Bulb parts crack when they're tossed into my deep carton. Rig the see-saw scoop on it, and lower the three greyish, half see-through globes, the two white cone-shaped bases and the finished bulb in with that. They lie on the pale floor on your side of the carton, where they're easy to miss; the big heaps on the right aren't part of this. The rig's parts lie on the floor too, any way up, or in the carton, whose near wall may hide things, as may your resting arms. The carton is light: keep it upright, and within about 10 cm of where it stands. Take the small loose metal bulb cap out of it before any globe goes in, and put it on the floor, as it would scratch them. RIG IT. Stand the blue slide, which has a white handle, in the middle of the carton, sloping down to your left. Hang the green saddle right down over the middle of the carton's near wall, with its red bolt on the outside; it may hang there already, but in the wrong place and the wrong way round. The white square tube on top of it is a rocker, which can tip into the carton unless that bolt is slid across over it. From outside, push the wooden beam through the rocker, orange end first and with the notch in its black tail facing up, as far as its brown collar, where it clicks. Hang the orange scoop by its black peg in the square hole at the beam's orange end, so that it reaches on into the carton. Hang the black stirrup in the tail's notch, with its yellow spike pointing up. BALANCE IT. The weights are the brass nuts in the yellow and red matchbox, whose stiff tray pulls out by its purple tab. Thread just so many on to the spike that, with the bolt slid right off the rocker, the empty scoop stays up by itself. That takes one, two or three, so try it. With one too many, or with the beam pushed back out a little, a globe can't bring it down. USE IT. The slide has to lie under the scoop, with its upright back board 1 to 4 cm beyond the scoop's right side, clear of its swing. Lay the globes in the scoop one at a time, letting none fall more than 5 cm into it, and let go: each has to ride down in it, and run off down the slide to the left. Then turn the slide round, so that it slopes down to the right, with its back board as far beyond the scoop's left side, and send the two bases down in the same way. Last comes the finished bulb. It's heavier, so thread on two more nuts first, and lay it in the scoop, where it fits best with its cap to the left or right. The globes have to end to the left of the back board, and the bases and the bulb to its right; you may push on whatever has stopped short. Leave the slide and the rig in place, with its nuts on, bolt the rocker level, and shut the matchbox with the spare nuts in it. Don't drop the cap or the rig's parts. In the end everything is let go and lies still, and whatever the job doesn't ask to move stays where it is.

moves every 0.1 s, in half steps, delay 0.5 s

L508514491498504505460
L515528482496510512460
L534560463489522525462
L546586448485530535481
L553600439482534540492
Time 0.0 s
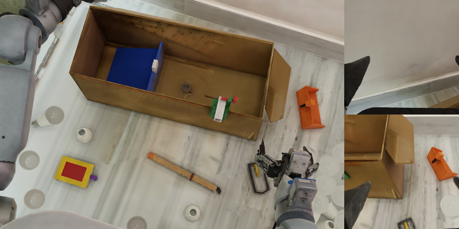C573 R575747305512558580599502484102e565688155 L468702406554524580582504443102e417699256

L557600438483534542500
L559600439483534542500
L561600437483536542500
L557600438483536542500
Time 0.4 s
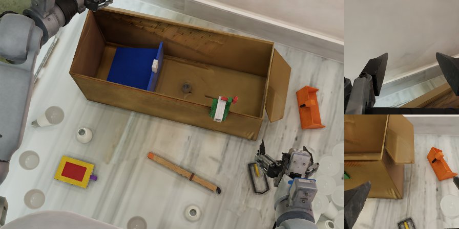C573 R575747305512558580599502484102e565688155 L474713399560539570572512432056e412697258

L556600441483536542500
L556600441483536542500
L556600443483536542500
L559602444483532537500
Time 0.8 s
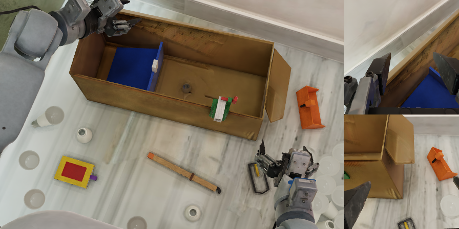C573 R575747305512558580599502484102e565688155 L486735386559565549548521415054e406691266

L557604444484528533500
L552606448492516520500
L552604455498504507500
L538598462e556536472
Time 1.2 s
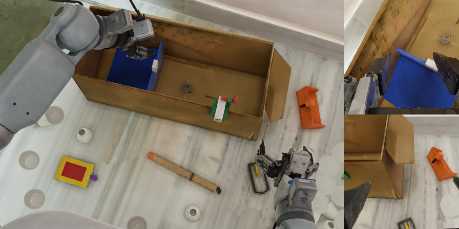C573 R575747305512558580599502484102e565688155 L497756373545586525517520403054e411687279

L532586470e554528477
L519556487
L507538496
L501518502
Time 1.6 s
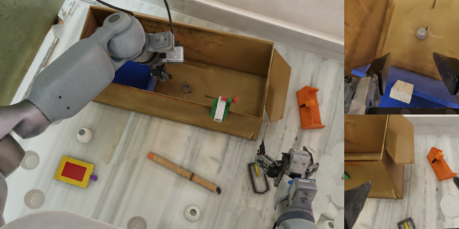C573 R575747305512558580599502484102e565688155 L509776364534593516503516401054e424688285

L501506502
L501498504
hold
hold
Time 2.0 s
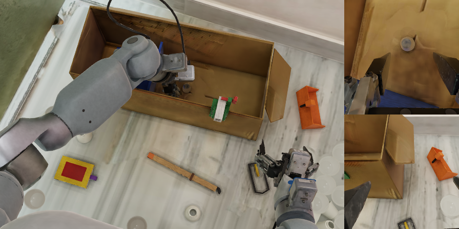C573 R575747305512558580599502484102e565688155 L514788360534593515503515401054e431692282

L507516508
L513532514
L513544513498502501500
L510548509
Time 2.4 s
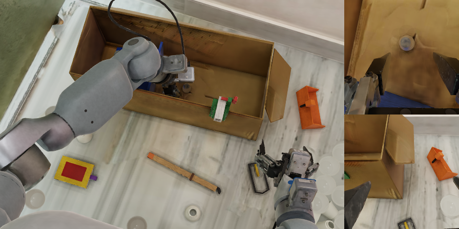C573 R575747305512558580599502484102e565688155 L514789360534593515503515401054e434692282

L507546508
L508544504
L501526504
L496510501
L496504499
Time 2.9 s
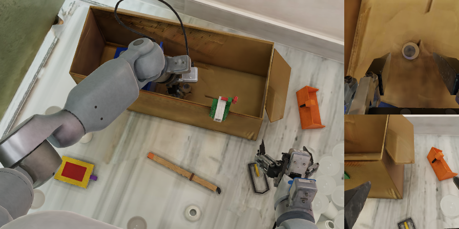C573 R575747305512558580599502484102e565688155 L517796363534593514502515401054e440692284

L497504499
L497504499
L497504499
L497502497
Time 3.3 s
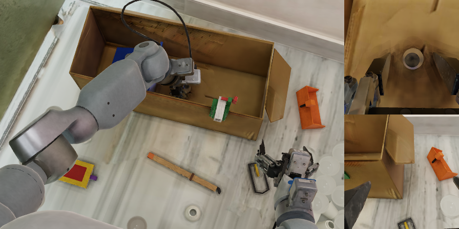C573 R575747305512558580599502484102e565688155 L519801363534593514502514401054e446691286

L497502497
L497504497500500500460
L497504499500500500460
L496502499500498500467
L497500499500498500485
L497500499500500500486
L498500501500500500486
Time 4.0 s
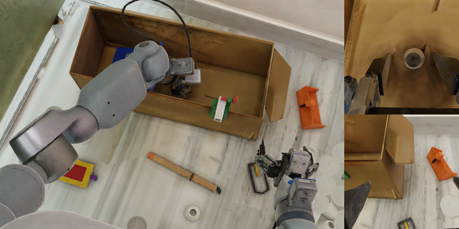C573 R575747305512558580599502484102e565688155 L519801363534593514502515401043e446691286

hold
hold
hold
hold
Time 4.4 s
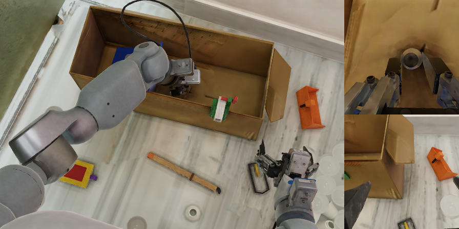C573 R575747305512558580599502484102e565688155 L519802363534593515502515401025e445691286

L500476500
L500452500
L496412501504514494490
L490384497506526492490
L476370487506530494490
L485362474508534491490
L496362459508534491490
L498366452506530494490
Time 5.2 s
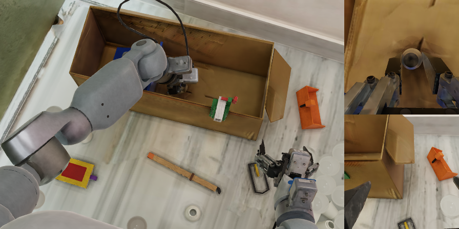C573 R575747305512558580599502484102e565688155 L516794362534593513499514401025e437690285

L513372434504524494490
L518378424503520497490
L529406399501518497490
L532432385504516499490e463484490
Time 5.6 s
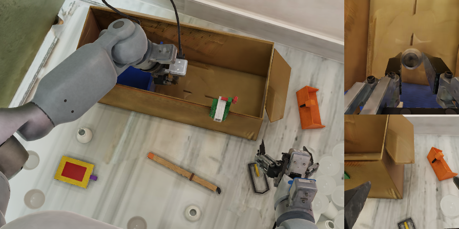C573 R575747305512558580599502484102e565688155 L509769357540592508479517404025e419687285

L534498376501514502490e475502477
L536546382501512502490
L534590397496508501490
L534608414496508501490
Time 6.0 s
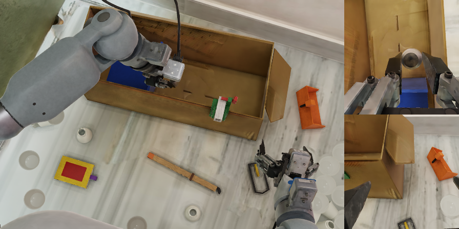C573 R575747305512558580599502484102e565688155 L510746343541591504467519407025e408683284

L529622437497506503490
L526626447497506503490
L521630457497506503490e548542462
L517634463497506503490e553538465
